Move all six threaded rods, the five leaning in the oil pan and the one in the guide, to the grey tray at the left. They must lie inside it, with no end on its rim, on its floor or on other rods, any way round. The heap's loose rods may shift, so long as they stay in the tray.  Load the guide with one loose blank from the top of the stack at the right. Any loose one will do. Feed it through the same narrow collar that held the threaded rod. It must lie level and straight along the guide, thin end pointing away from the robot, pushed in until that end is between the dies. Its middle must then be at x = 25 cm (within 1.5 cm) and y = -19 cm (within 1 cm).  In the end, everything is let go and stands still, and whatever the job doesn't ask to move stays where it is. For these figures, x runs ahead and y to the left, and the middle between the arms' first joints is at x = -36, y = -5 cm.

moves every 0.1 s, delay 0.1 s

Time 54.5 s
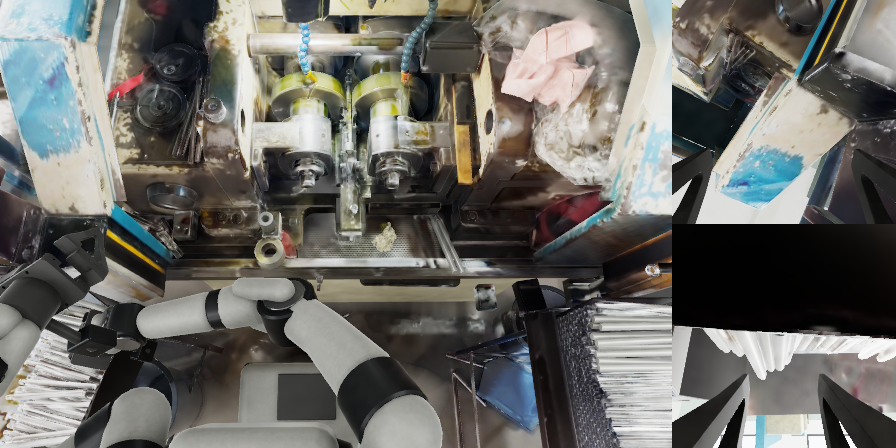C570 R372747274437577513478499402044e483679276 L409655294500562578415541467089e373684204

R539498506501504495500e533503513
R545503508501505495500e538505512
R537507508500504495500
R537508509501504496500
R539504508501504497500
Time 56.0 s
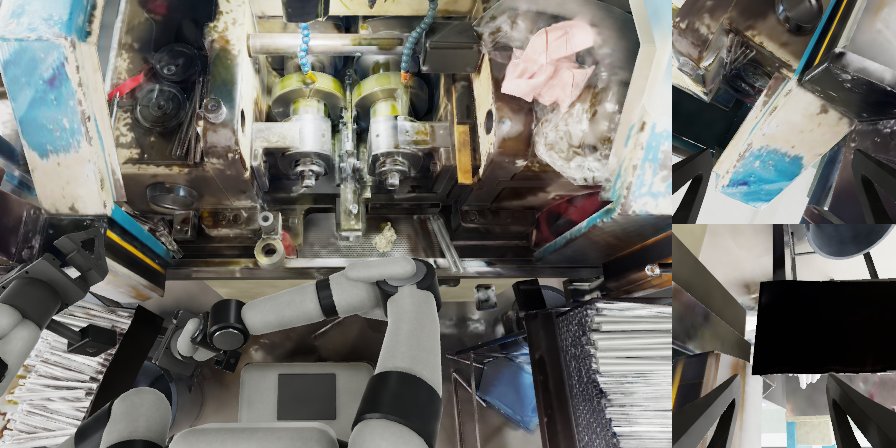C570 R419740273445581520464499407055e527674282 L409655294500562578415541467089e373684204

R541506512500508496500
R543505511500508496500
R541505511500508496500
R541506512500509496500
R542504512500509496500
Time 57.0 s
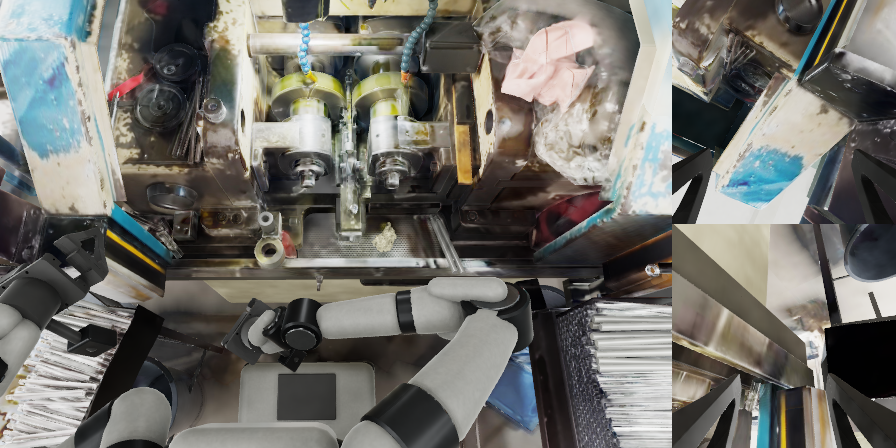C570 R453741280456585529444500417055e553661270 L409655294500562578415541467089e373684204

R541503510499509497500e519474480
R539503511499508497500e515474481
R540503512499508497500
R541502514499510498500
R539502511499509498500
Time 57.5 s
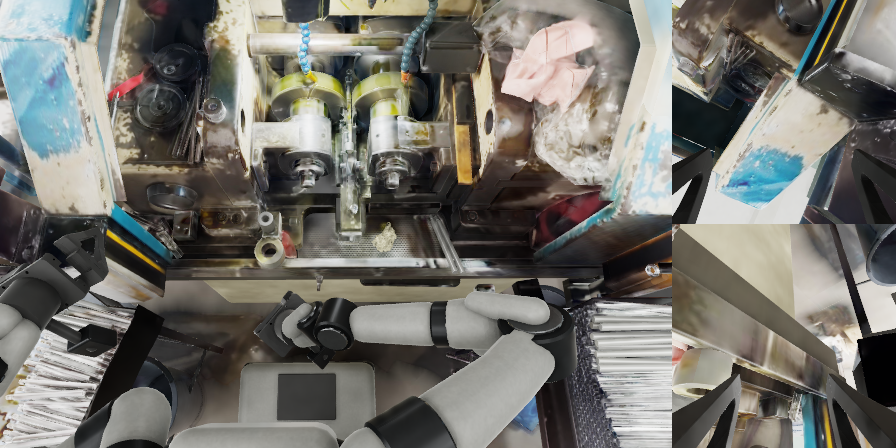C570 R471741285463587533433500426055e562651260 L409655294500562578415541467089e373684204

R539503510499509498500
R540502511499509498500
R539502510499509497500e507480481
R540502511499509497500e505481482
R542502513499510498500
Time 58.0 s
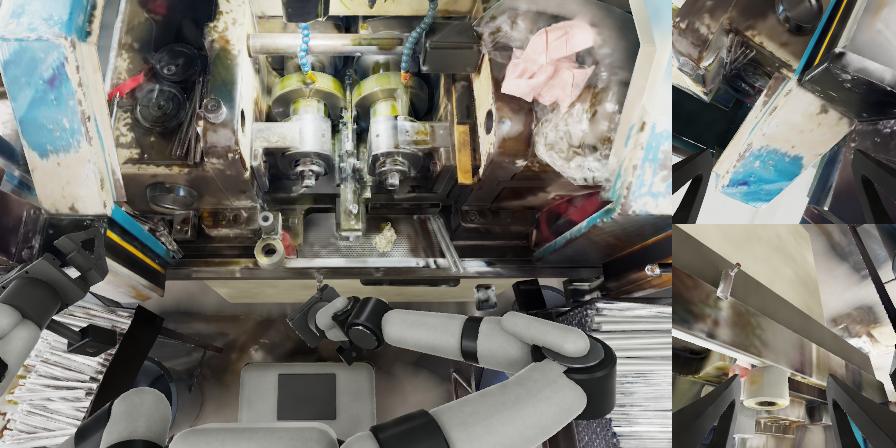C570 R485742288468588535426499433055e567644251 L409655294500562578415541467089e373684204

R541502513499510498500
R541503511499510497500
R541502510498510498500
R541502510498510498500
R542503510499510498500
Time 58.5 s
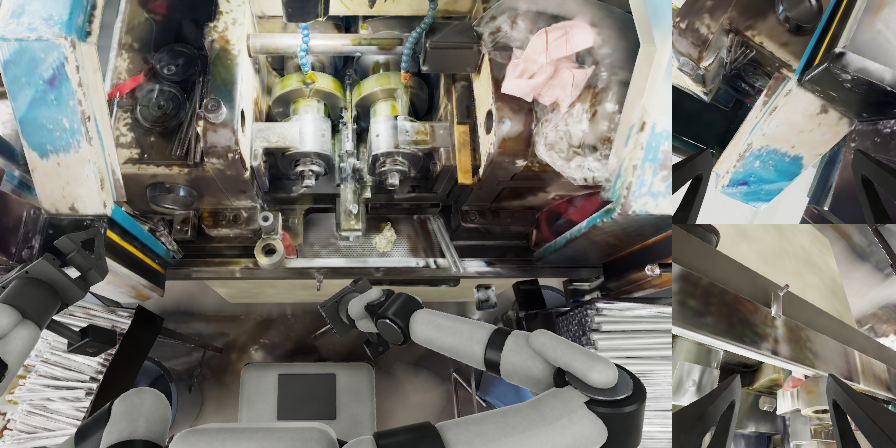C570 R502742293474589537417500444055e570639243 L409655294500562578415541467089e373684204

R541502511499509498500
R539502510499509498500
R540502510499509498500
R541503508498508499500
R540503508498508498500
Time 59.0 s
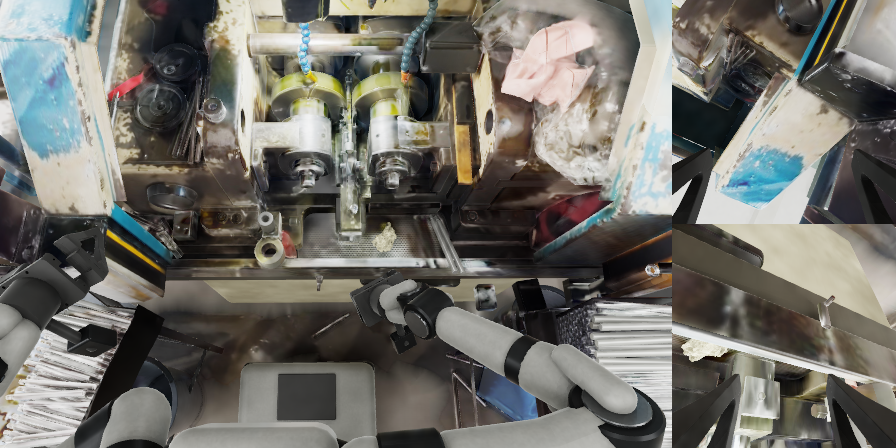C570 R518743297480590538411500454055e571637238 L409655294500562578415541467089e373684204

R539503507498508498500
R540505505498508499500
R539505505498508498500
R540505504498508498500
R539505505498508499500
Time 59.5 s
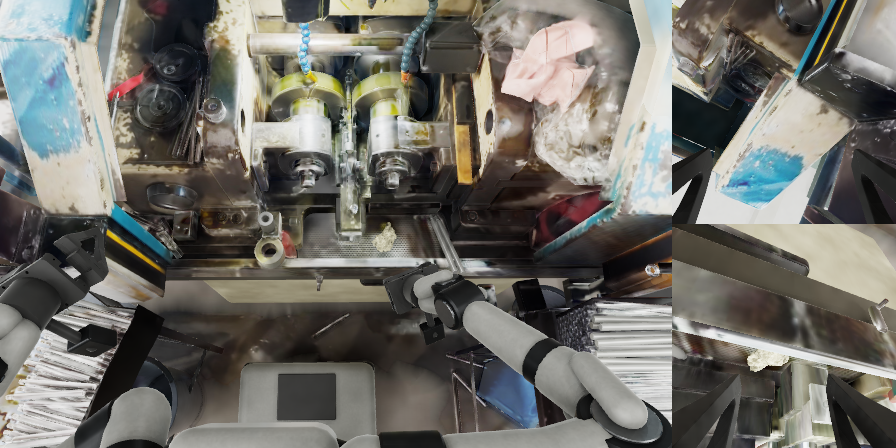C570 R534744302485591539407501464055e572636235 L409655294500562578415541467089e373684204

R538505504498508499500
R539505503497508499500
R537505503497507500500
R537505503498507499500
R523504498498505499500
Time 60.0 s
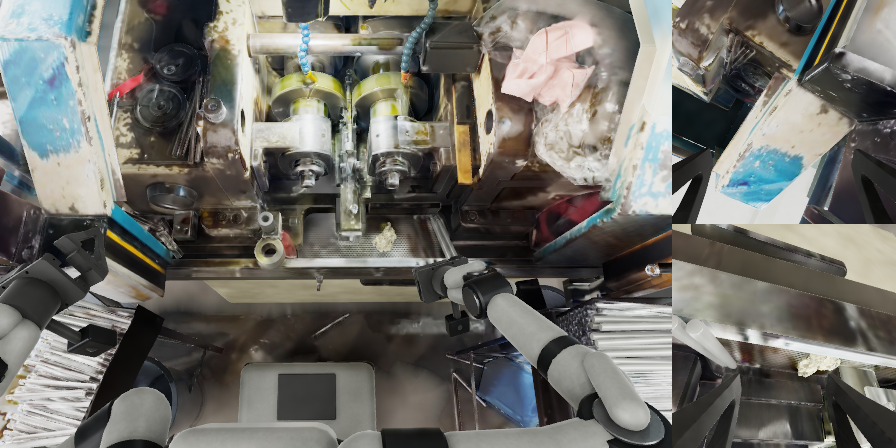C570 R551746307490592539404500474055e572636235 L409655294500562578415541467089e373684204

R519503498498505499500
R521503500498505499500
R523503500498505499500
R519504497498504499500
R515503497498503500500
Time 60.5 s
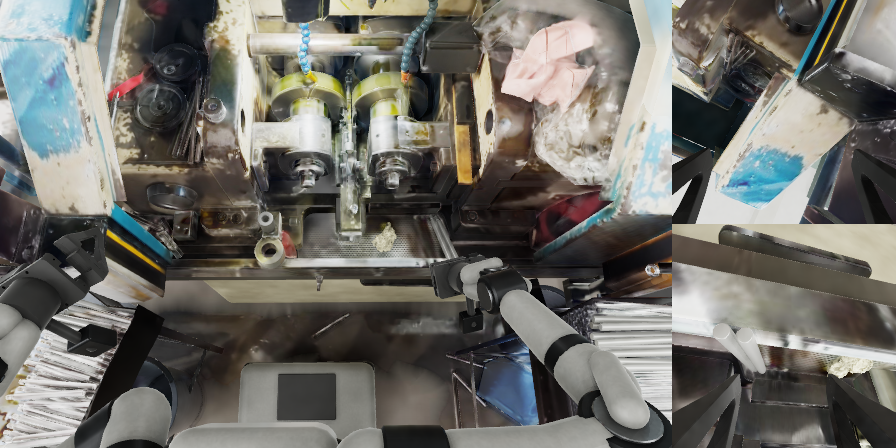C570 R558746308492592538402501479055e572637235 L409655294500562578415541467089e373684204

R514502498499503500500
R513502498499503499500
R512502498498503499500
R514502499499503499500
R512502498
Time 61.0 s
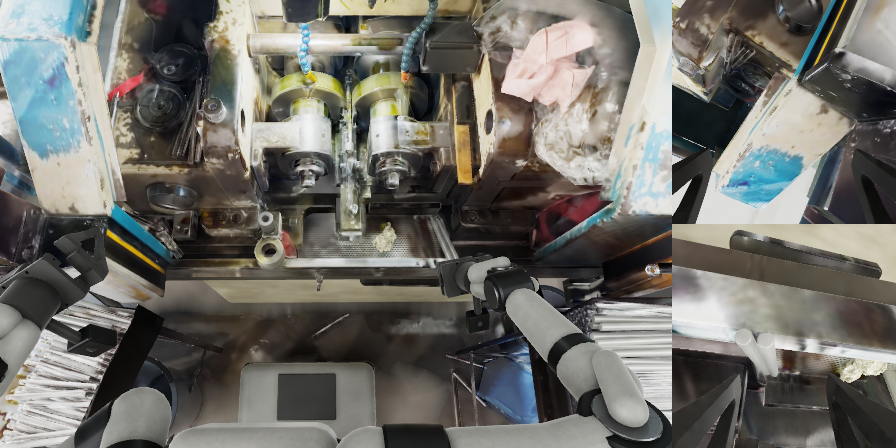C570 R561747308494592538402501481055e572637235 L409655294500562578415541467089e373684204

R508503496
R506501497
R506501498
R506501498
R506501498
R506501498
R506501498
R505501498
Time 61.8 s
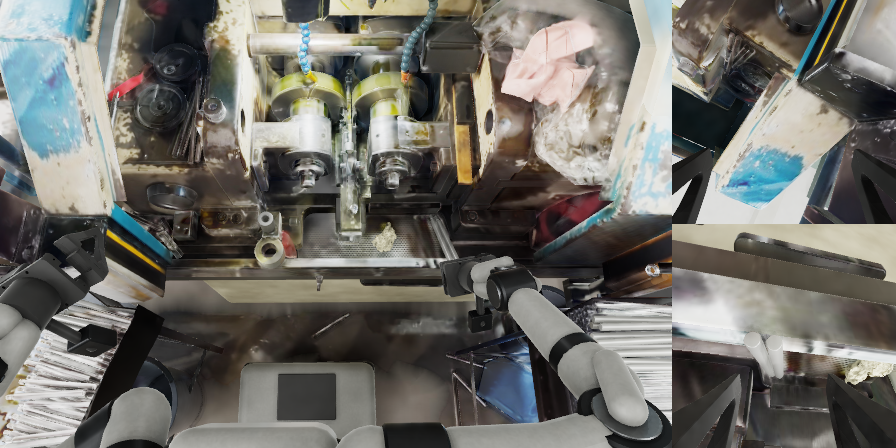C570 R563747308494593537402501482055e573637236 L409655294500562578415541467089e373684204

R503500498
R502500499
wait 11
R501501501500501500485
R502502503499500500485
R503504506499499500492
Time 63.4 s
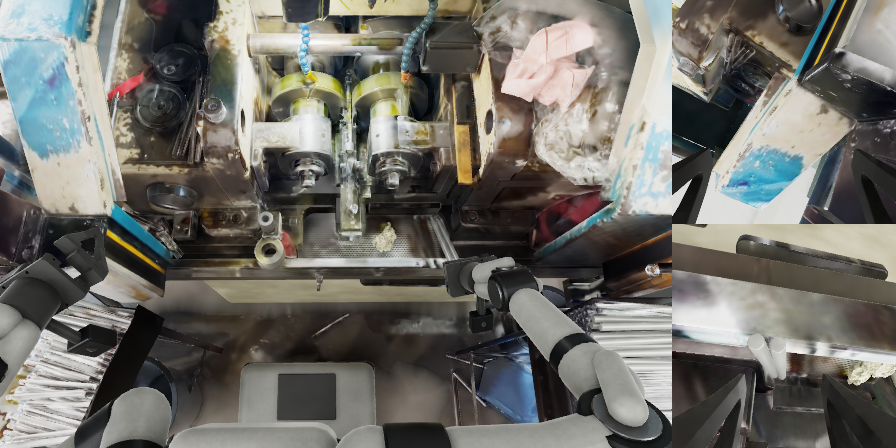C570 R564747308495593537402501483044e573637236 L409655294500562578415541467089e373684204

R502506509
R498509509
R498511508
R498511506
R497511504
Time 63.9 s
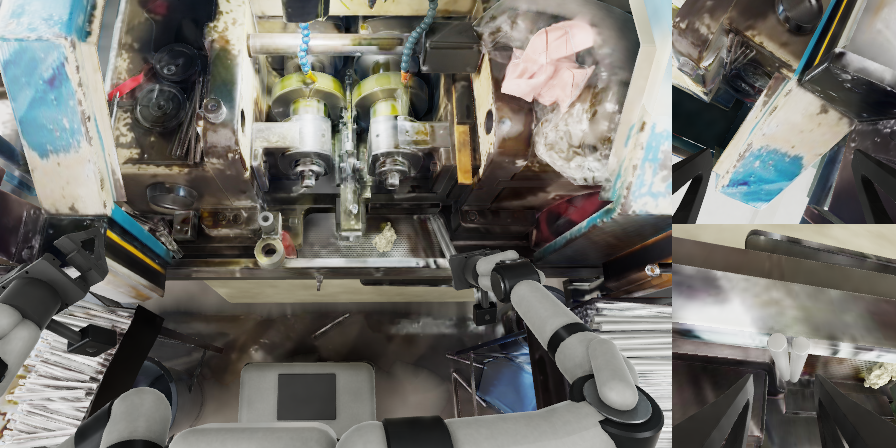C570 R567750312495593537401501483039e572640240 L409655294500562578415541467089e373684204

R496511502
R496511502
R496510502
R496510501
R496509501
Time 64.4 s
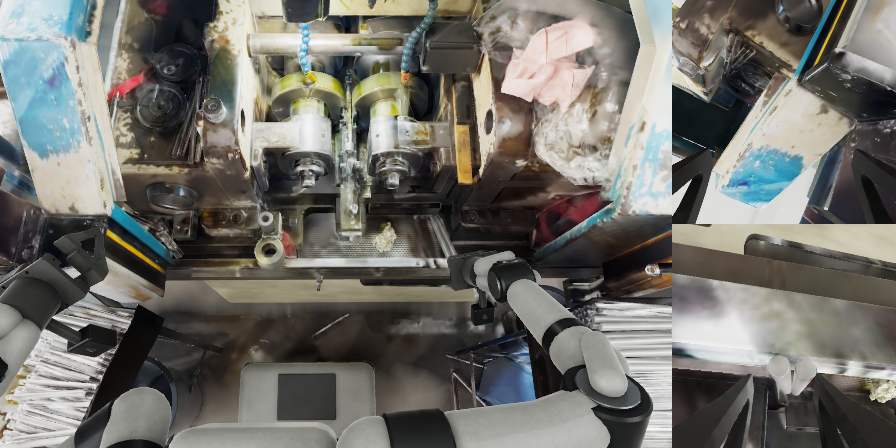C570 R567755312495593536401501483039e572643242 L409655294500562578415541467089e373684204

R496509501
R496506502
R496504502
R496502503501498501461
R497501502501498500461
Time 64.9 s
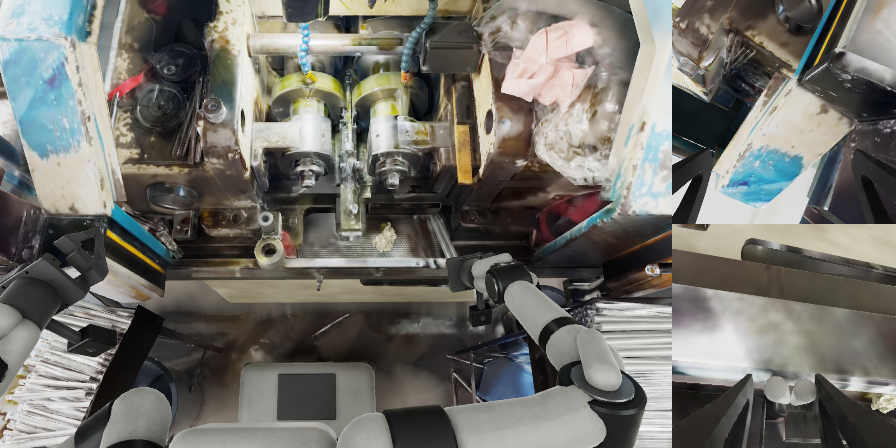C570 R567758312494593536401501483025e572645243 L409655294500562578415541467089e373684204

R497501501500498500476
R498501501500499500477
R498501501500499500477
R498501502
R498499501
R498497500
R498491497
R498486495
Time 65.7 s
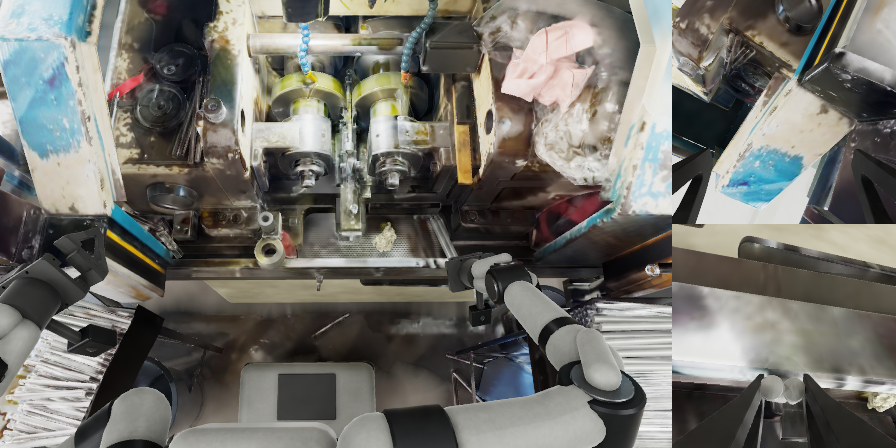C570 R565757311493593536402500481024e572644242 L409655294500562578415541467089e373684204

R502482495
R502480498
R500483500
R499488501
R500493501
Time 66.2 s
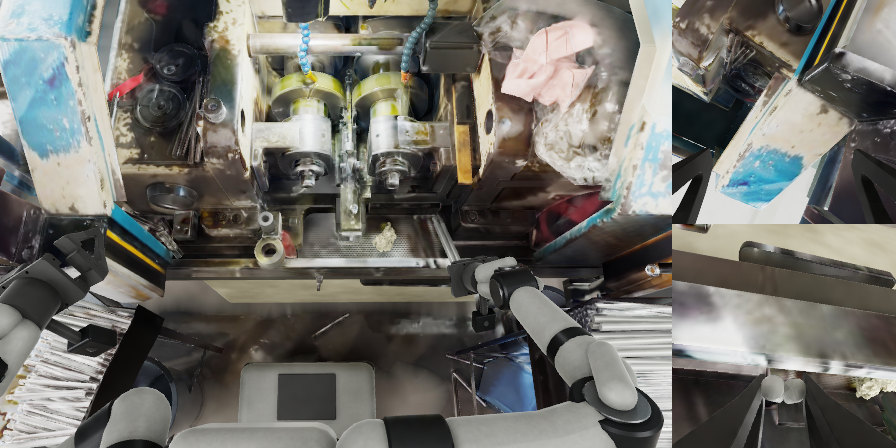C570 R566752308493593536402500481024e573640239 L409655294500562578415541467089e373684204

R499496502
R499496503
R498496504
R498496504
R498496504
R498496504
R498496504
R498497503
R499498502
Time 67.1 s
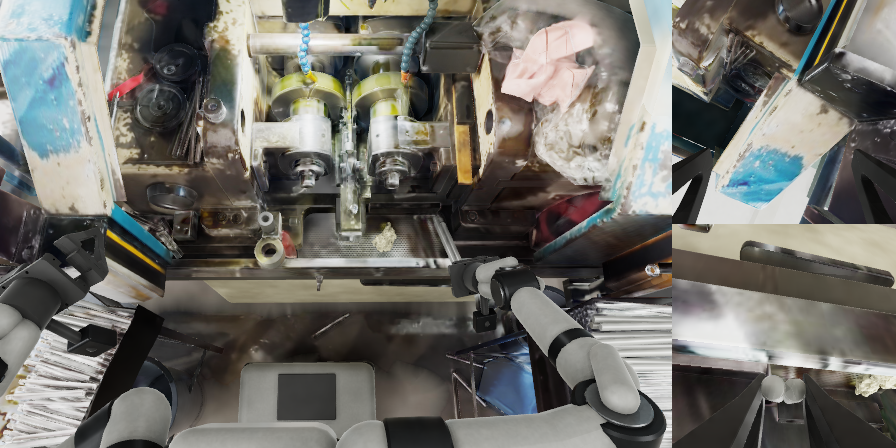C570 R566751308493593536402500481024e573639238 L409655294500562578415541467089e373684204

R500499502
hold
R500499502
R500499502
R500499502
R500499501
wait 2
R497497497501499500490
R493495493502498500490
R486491484504496501490
R482487478506494501490
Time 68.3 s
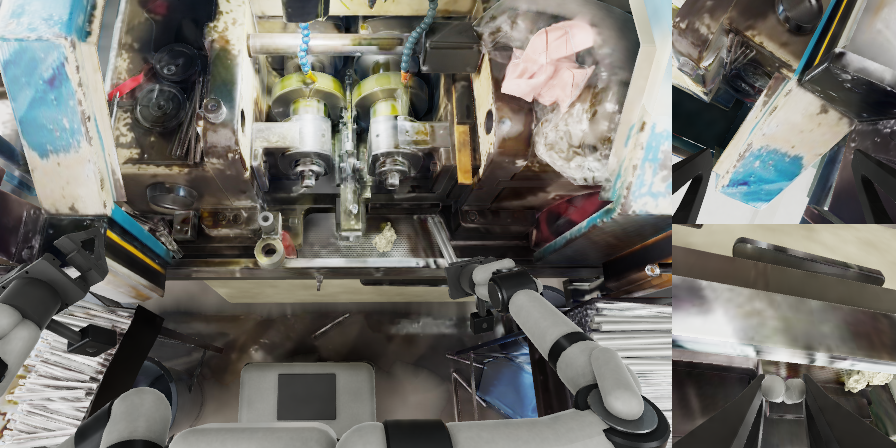C570 R562749306491592538403500477024e573638235 L409655294500562578415541467089e373684204

R489490485504496501490
R490490486504496501490
R484486484507494501490
R478486480506494502490
R476490480504494502490
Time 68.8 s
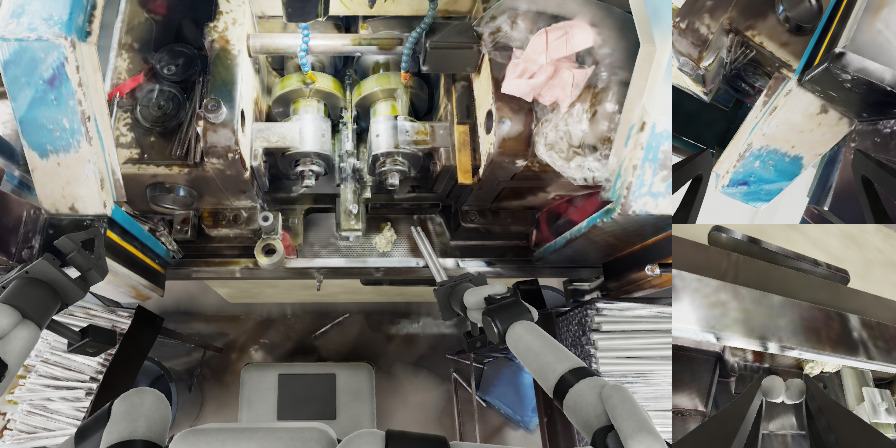C570 R552744295484589543406499467024e572633225 L409655294500562578415541467089e373684204

R474489485505493501490
R473490488505493502490
R471495489504492502490
R469497490503492501490
R467497491502492501490
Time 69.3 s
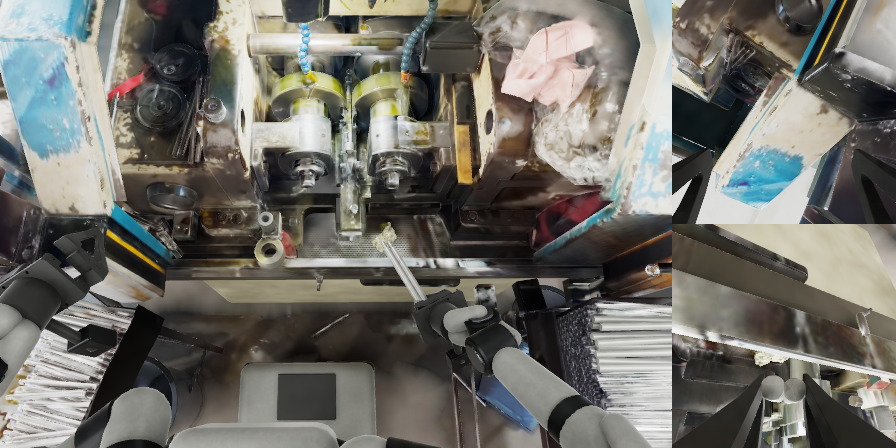C570 R540740289477586546410500456024e572631219 L409655294500562578415541467089e373684204

R465497492502491502490
R465499492502491501490
R463500491502491502490
R462499491502491502490
R463499491502491502490
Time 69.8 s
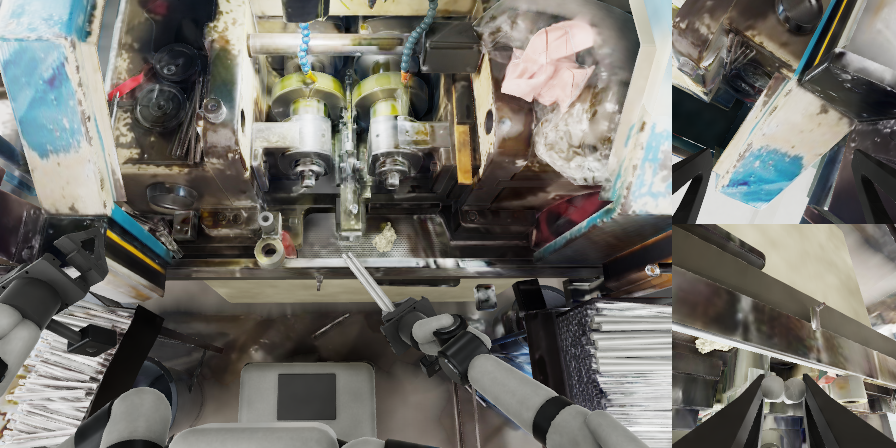C570 R523739285469584545419500442024e572632222 L409655294500562578415541467089e373684204

R462499491502490502490
R461499490501490502490
R461500490501491502490
R462501489501491502490
R462502489500492502490e495503526
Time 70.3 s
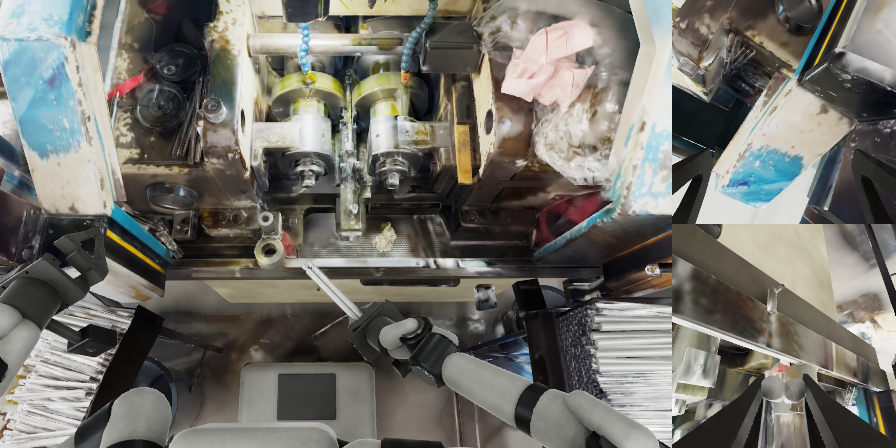C570 R505738282460581542429501430024e571634229 L409655294500562578415541467089e373684204

R462502489500492501490e493503530
R463499493501492502490
R462497498502492502490
R459500494500493502490
R461502491499493502490
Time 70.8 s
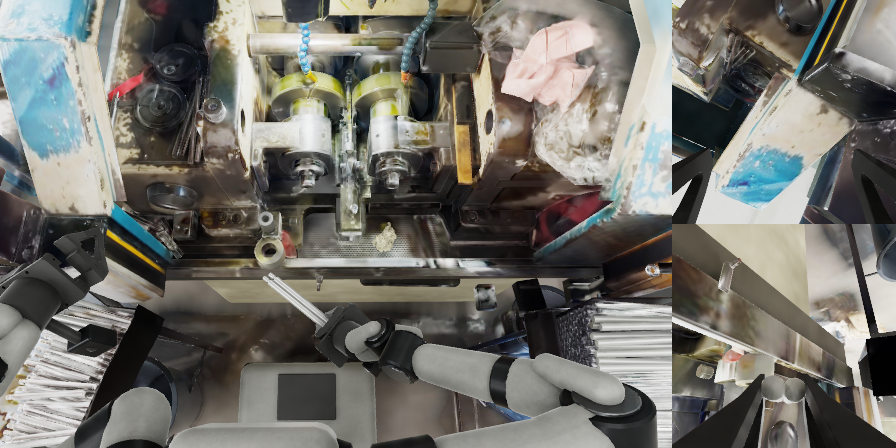C570 R488739280454580538438502422024e568637242 L409655294500562578415541467089e373684204

R461502489499493503490
R461502491500493502490e485510533
R462501491500493502490e482509533
R462500492500493502490
R462500495500493502490
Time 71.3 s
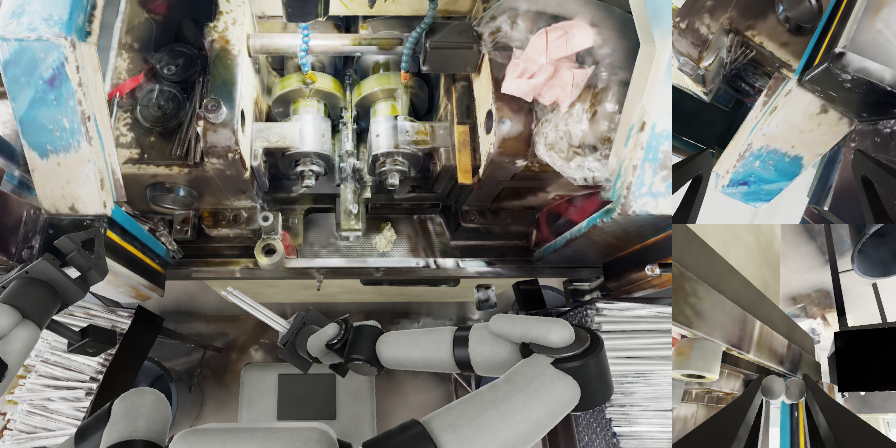C570 R472739277449579533447501415024e563642255 L409655294500562578415541467089e373684204

R463501494500493502490
R463503490499493502490
R462503490499493502490
R463501492500493502490e475512525
R463501491500493502490e473512523
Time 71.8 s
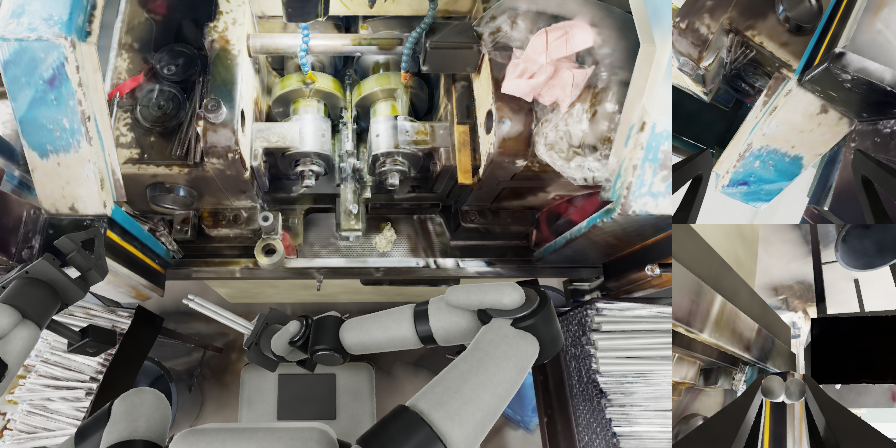C570 R455740276443578528457501410023e554650268 L409655294500562578415541467089e373684204

R462501491500493502490
R462499494501494503490
R463502491500494502490
R463503491499494501490
R463501492499494502490
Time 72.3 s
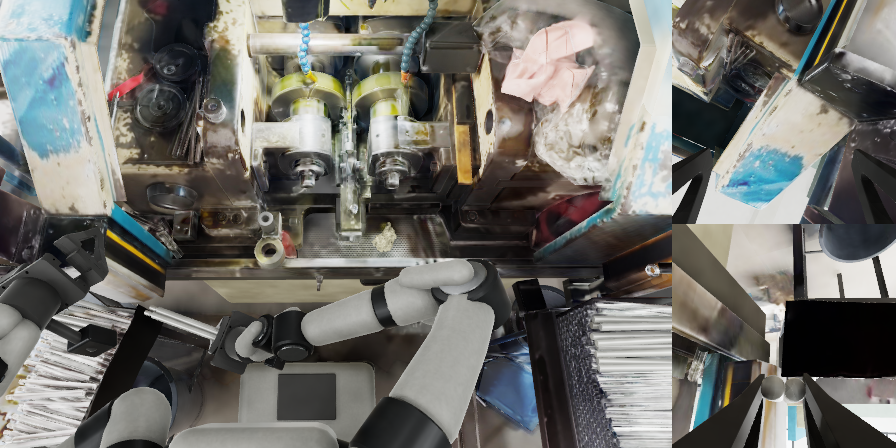C570 R436740274439576522467502405023e540656278 L409655294500562578415541467089e373684204

R462500494499495502490
R461502494499496501490
R462502494499497501490
R462502496
R462503496499498501490
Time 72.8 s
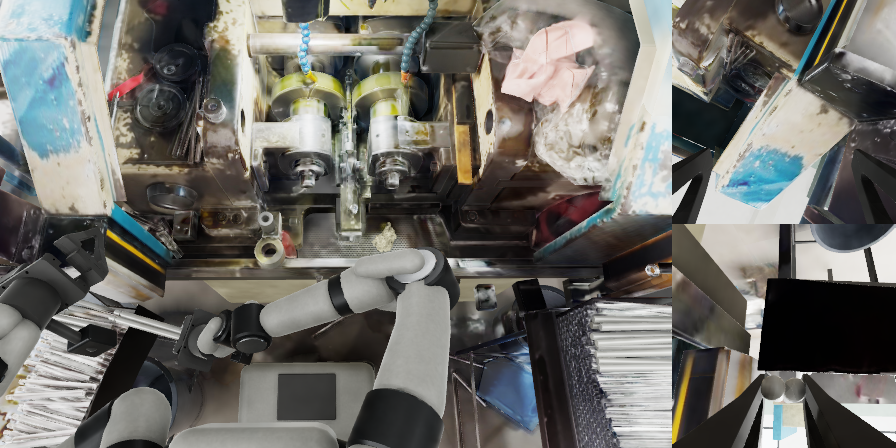C570 R421741274437576519472502404023e527663283 L409655294500562578415541467089e373684204

R462501497
R462500497499498501490
R460501496
R461500495498498501490
R461500495498498501490
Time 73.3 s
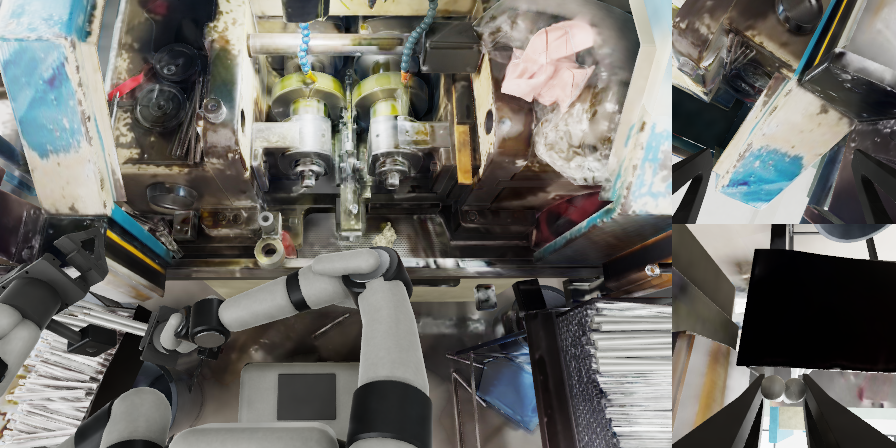C570 R404743277438576519474503404023e512668284 L409655294500562578415541467089e373684204

R460501495498497501490
R461500494498497502490
R461500494498498502490
R461501494499498501490
R464501494499497502490
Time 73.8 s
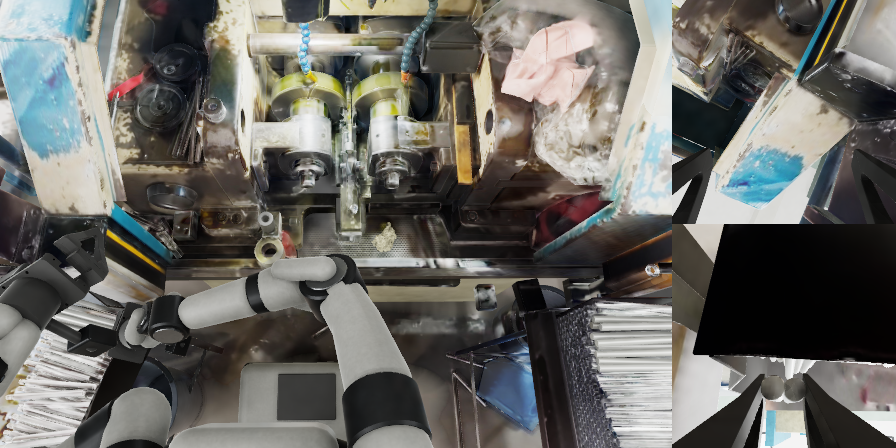C570 R386746279438577518475502403023e495672282 L409655294500562578415541467089e373684204

R470503493499497502490
R477507493498498501490
R481506493
R484503494
R487504493
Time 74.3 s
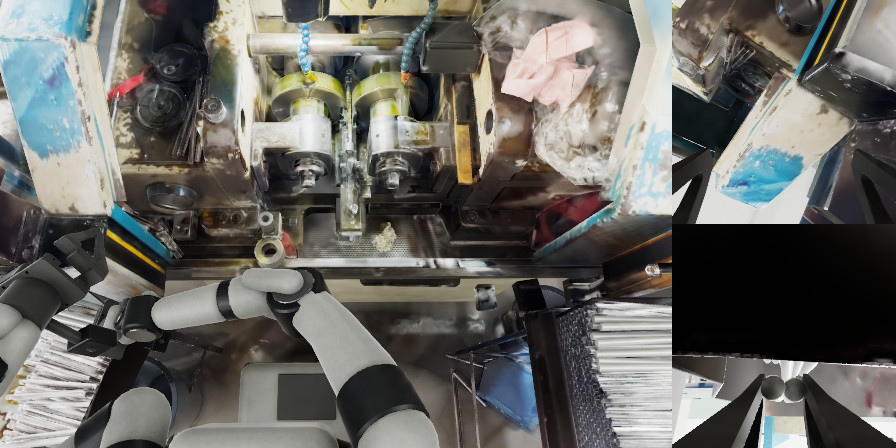C570 R377749280438577517475502403023e485675278 L409655294500562578415541467089e373684204

R490504492
R491504493
R491503494e495511495
R491501493e496511495
R493502492
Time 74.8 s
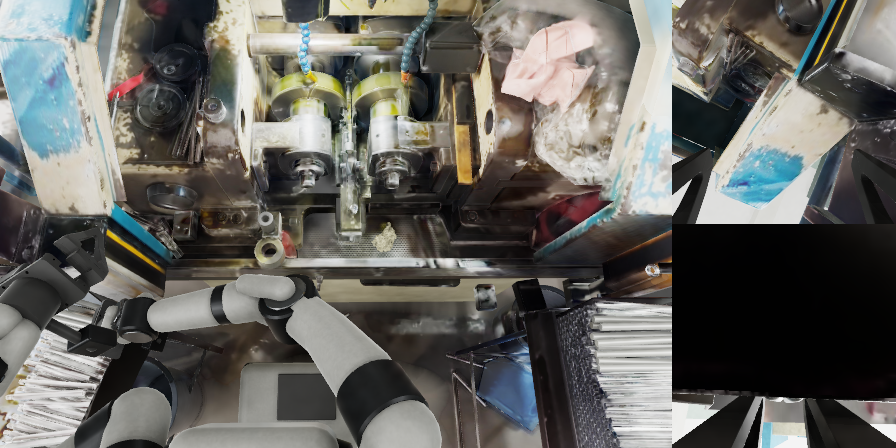C570 R375752280438577517476502403023e483677276 L409655294500562578415541467089e373684204

R495503493498498500490
R496501494
R497500494
R498501494
R498500493
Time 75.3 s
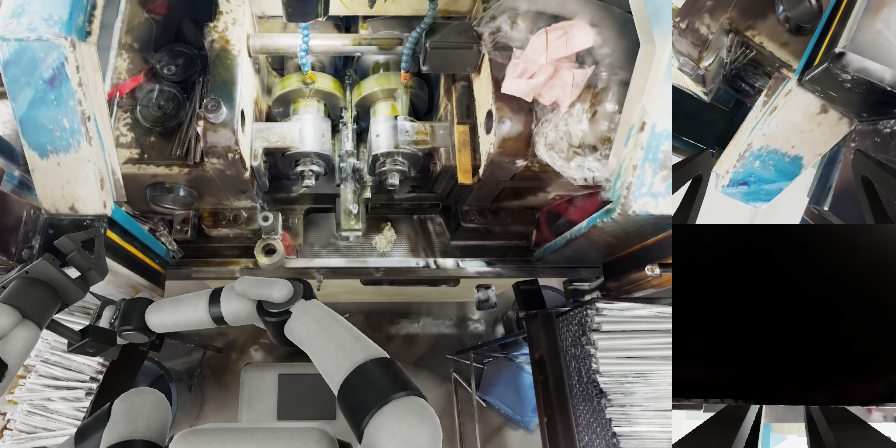C570 R374753280438577516476501403023e482678276 L409655294500562578415541467089e373684204

R498500494
R498501494
R499501494
R498500494
R498501495
R499501495
R498500494
R499501494
R499501495
R499501495
R499501495
R499501495500499500514
R499501495500499500511
R499501495500499500510
R499500495
R499501495
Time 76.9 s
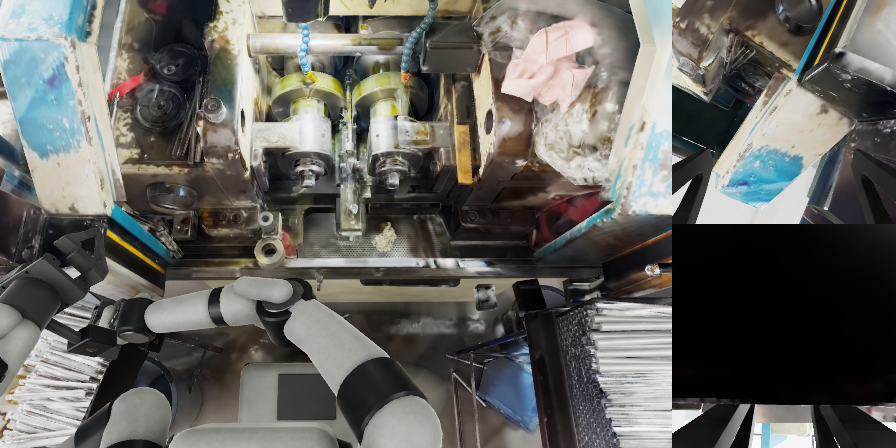C570 R373753280437576516477501403033e481678276 L409655294500562578415541467089e373684204

R499501496
R502498496499501499500
R504495495
R512488495499505498500
R523487500499509497500
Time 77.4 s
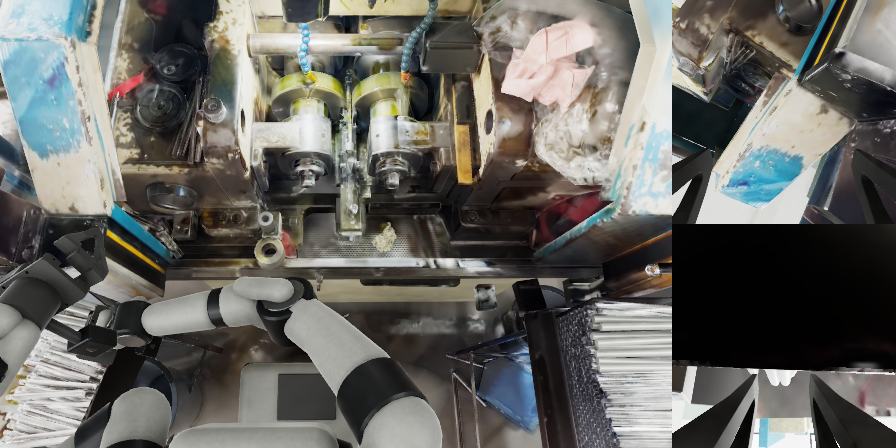C570 R373748277438576516475500403033e484678277 L409655294500562578415541467089e373684204

R534492501499511496500
R541497503499512495500
R539500503499511494500
R538501504498511495500
R539501503498512496500e533509503
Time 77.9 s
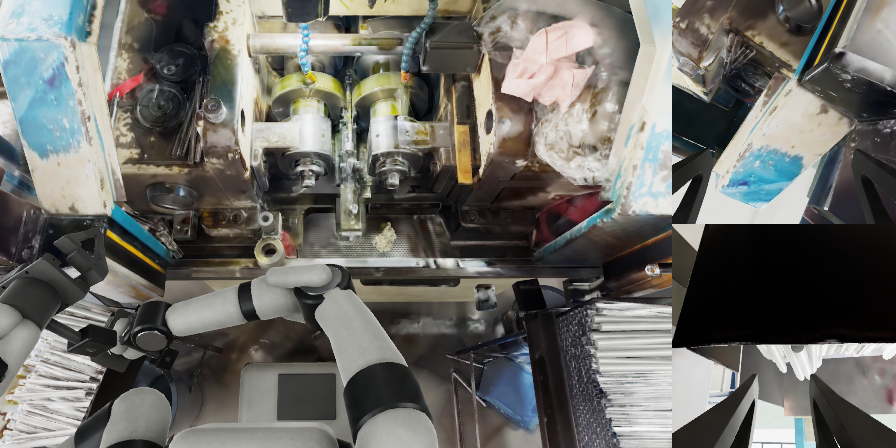C570 R389743276446580525458500409033e498679281 L409655294500562578415541467089e373684204

R541503503498513496500e535509502
R530504504498510497500
R529503503498510498491
R534501503498512498491
R541502502498513497495
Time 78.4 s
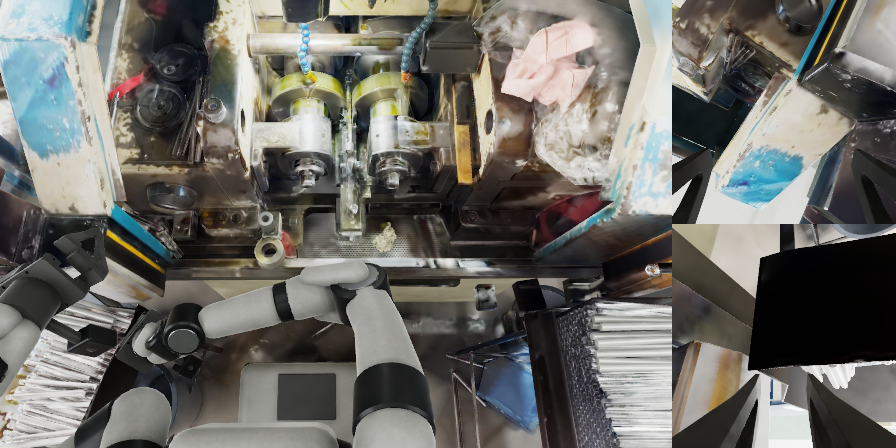C570 R403743277453582532444500417026e510680282 L409655294500562578415541467089e373684204

R531505504499509497500
R531505505498509498500
R535503505498512498500
R542503506498514498500
R532505505499510498500
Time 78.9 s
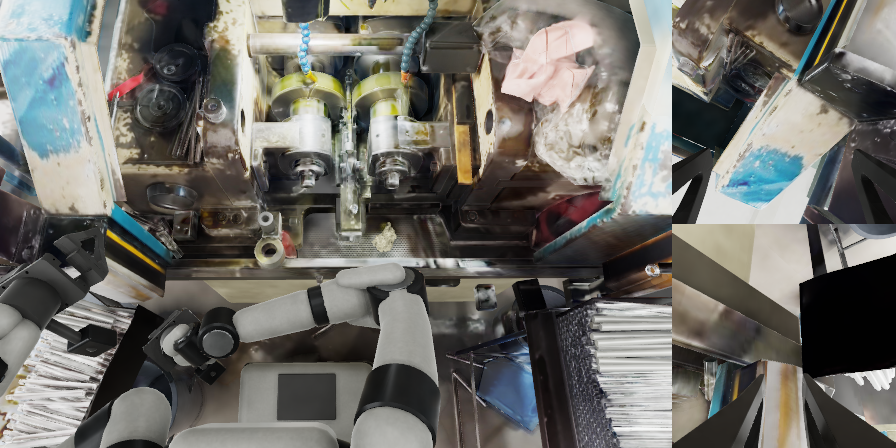C570 R420742279462584539428499431023e525680280 L409655294500562578415541467089e373684204

R531505505499509498500
R534503506499511498500
R541503508499513498500
R532505507499510498500
R531504506499510499500
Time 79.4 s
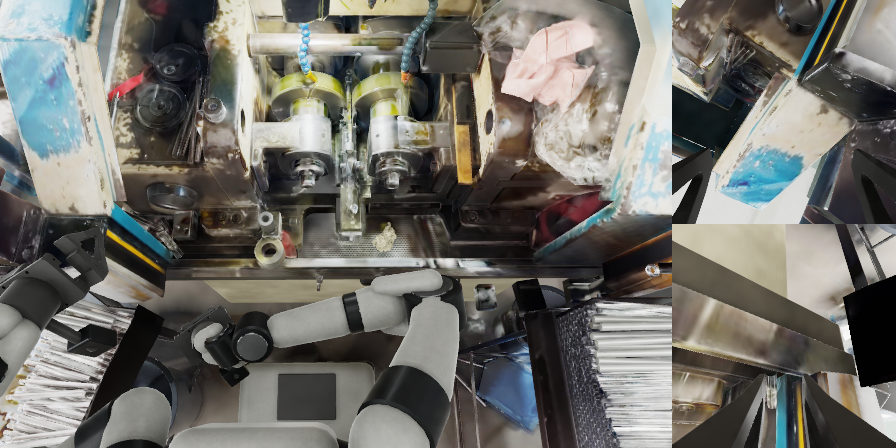C570 R434742282470585543418500443023e537679277 L409655294500562578415541467089e373684204

R535502506499512499500
R541503507499514498500
R532504507499510498500
R530502505499509499500
R535501505500511499500
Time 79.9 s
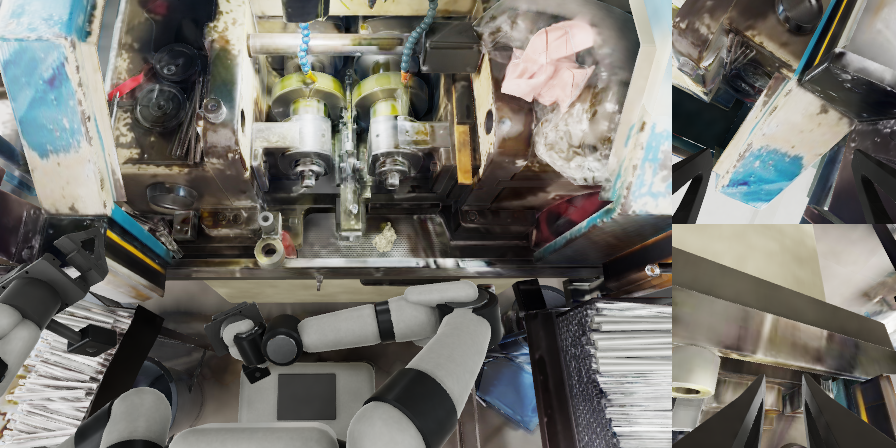C570 R449742286479586547409500459023e548675272 L409655294500562578415541467089e373684204

R541502506499513499500e524480485
R531503505499510498500e515482491
R529499506500510499500
R532498504500511500500
R541500504499513499500
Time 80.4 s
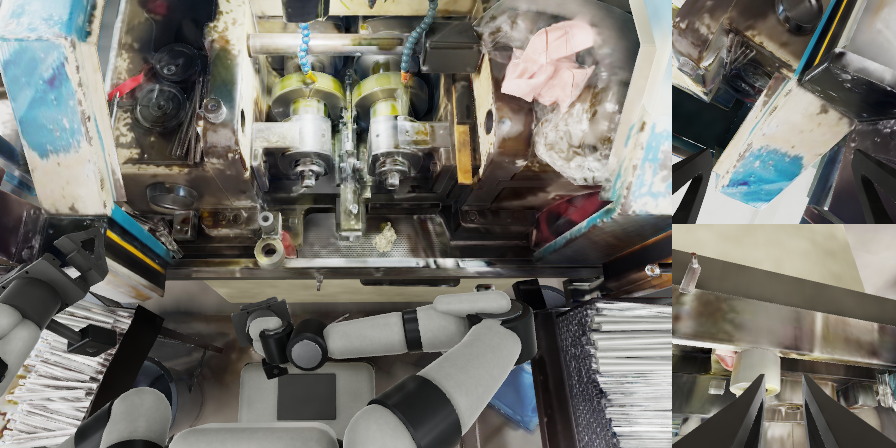C570 R464741289488586550403501476023e557668266 L409655294500562578415541467089e373684204

R531501504500510499500
R528499503500509501500e511479488
R532499503499511501500e511475486
R540496508500513500500
R528497506501510500500
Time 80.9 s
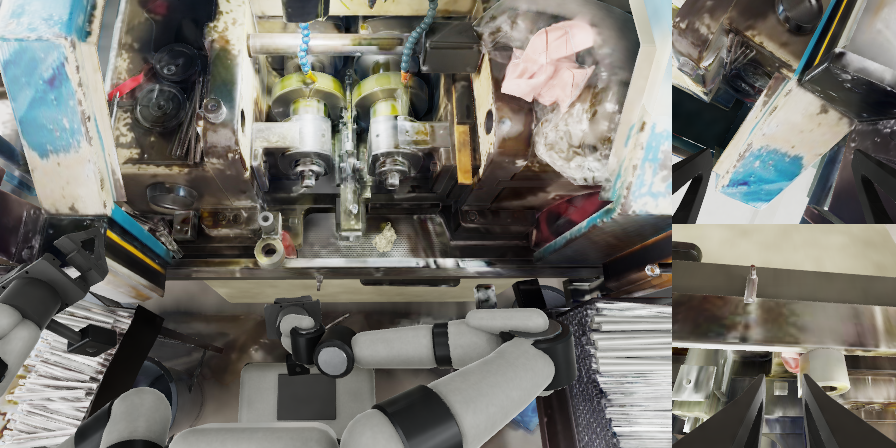C570 R482739292499585552400501497023e565658257 L409655294500562578415541467089e373684204

R528499502500509500500
R532499501500511500500
R540497504500514500500e508474480
R528498502500510500500e503478488
R528495504501509500500
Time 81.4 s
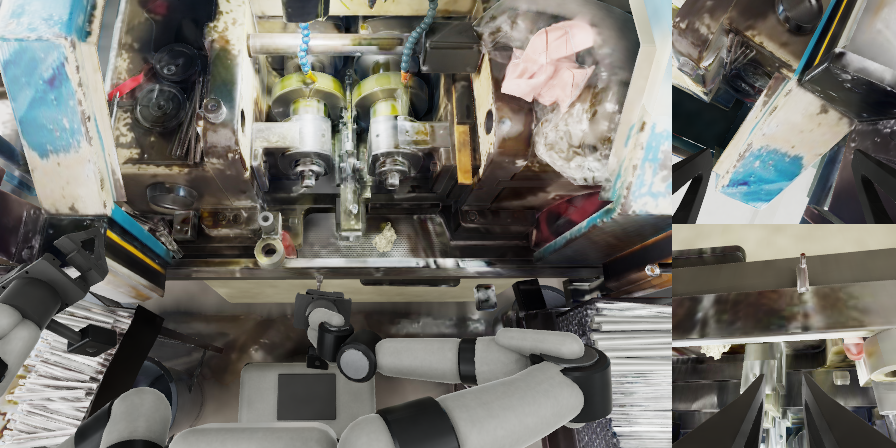C570 R495738293508585552401501513023e569651249 L409655294500562578415541467089e373684204

R534495503501511501500
R542496500501514500500
R528497498500510500500
R526496497501509501500e500482484
R531493497502511501500e500479479
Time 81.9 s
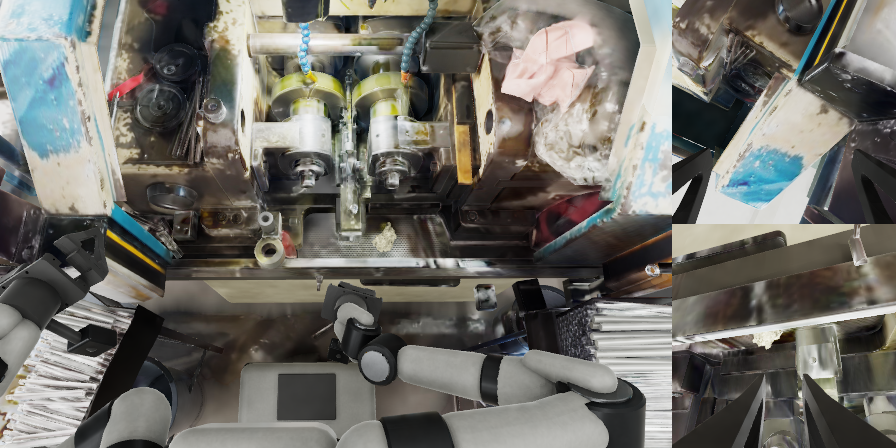C570 R510735294516584552405499531023e572642239 L409655294500562578415541467089e373684204

R540491499503513500500
R530493501502510500500
R529495496501510500500
R532494495501511501500
R539492495502513501500
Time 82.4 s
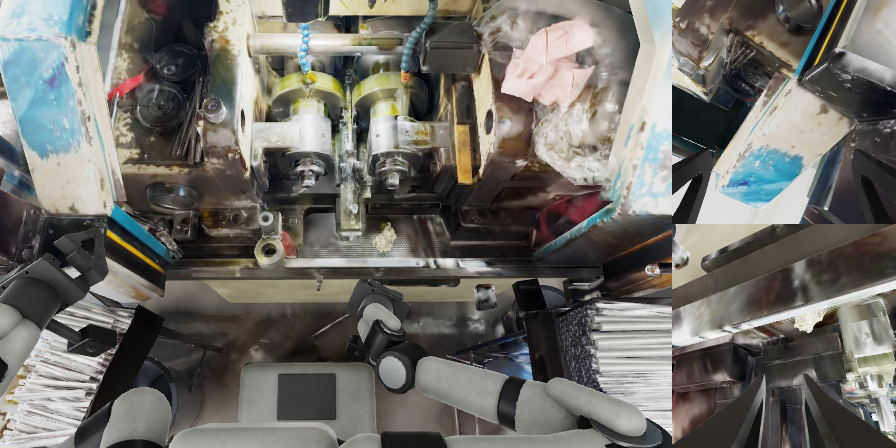C570 R526731294526582551412498547023e572635229 L409655294500562578415541467089e373684204

R529494496501510501500
R527495495501510501500
R530493494502511501500
R538491494503513500500
R528494496502510500500
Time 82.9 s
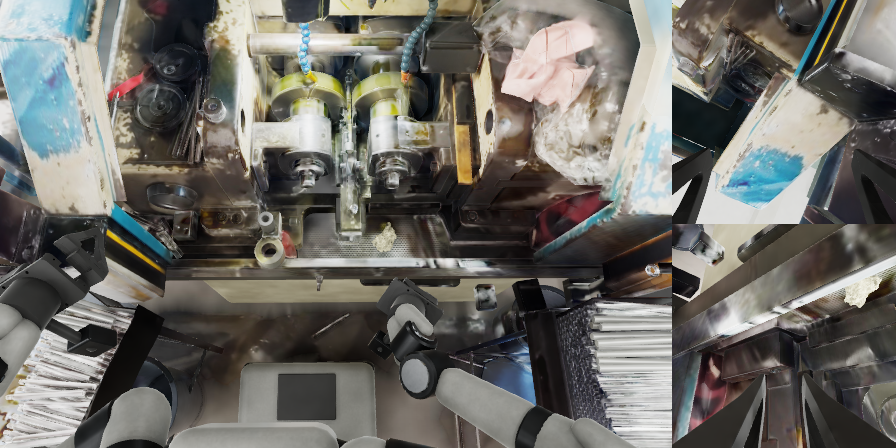C570 R540727293534580549421496561023e571631218 L409655294500562578415541467089e373684204

R527494494503510500500
R532493492504511500500
R540491490504513500500
R529495491502509500500
R528494491503509499500
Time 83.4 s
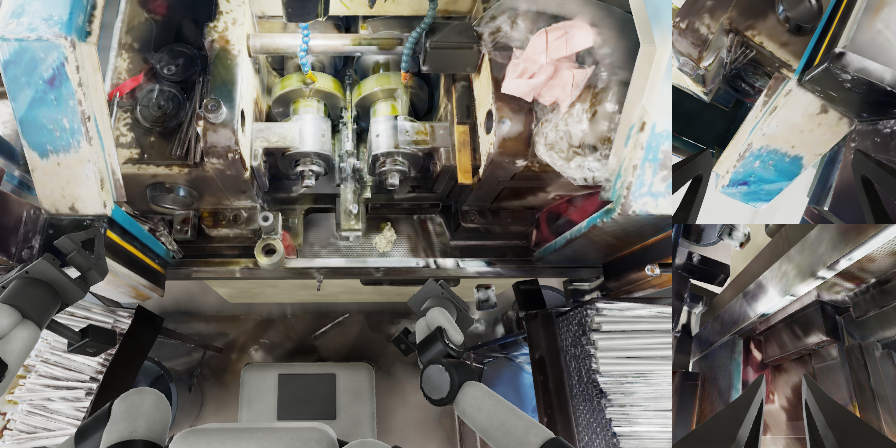C570 R554723290543577547432493573023e569628207 L409655294500562578415541467089e373684204

R531493489504511499500
R538492486505513499500
R529496489504510500500
R528495489504509500500
R531493488504511499500
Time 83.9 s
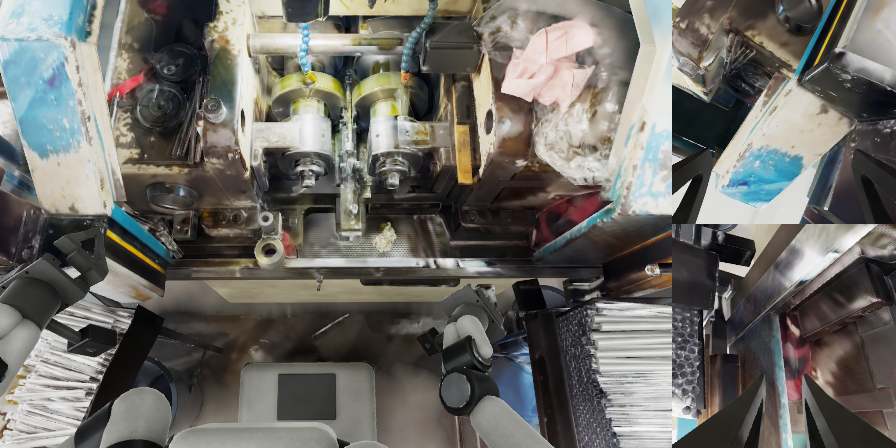C570 R569719286551573545445487583023e566626198 L409655294500562578415541467089e373684204

R539491485505513498500
R528495489504509499500
R527495489504509499500
R531494488505511499500
R539493485505512498500
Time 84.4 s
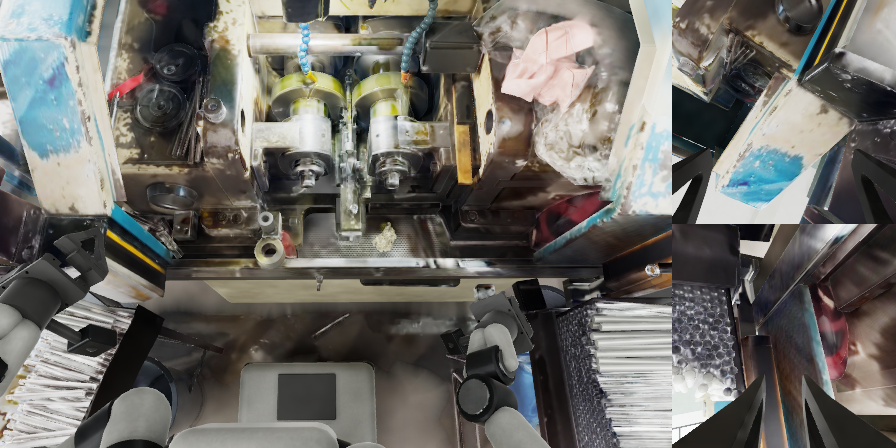C570 R582716282559569541458483589023e563625194 L409655294500562578415541467089e373684204

R528495490504509499500
R527495491504509499500
R532496489505510498500
R538495487506511497500
R527497489504508498500
